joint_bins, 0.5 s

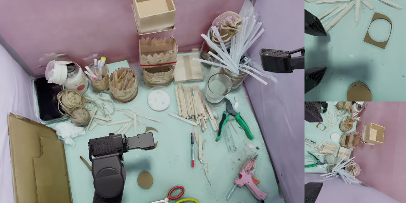R joints -25 -171 -3 -104 -170 63 5, 370 -227 625, 54 9 -83, 15 -99 -1, 108. L joints -3 8 -23 -108 -88 20 -102, 362 134 32, 4 -2 -100, -100 6 -4, 65. Camera 162 64 1104, 32 -8 -95, -24 -97 0

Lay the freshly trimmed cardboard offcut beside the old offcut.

128 128 128 128 128 128 128 255 95 112 89 163 135 101 129 155
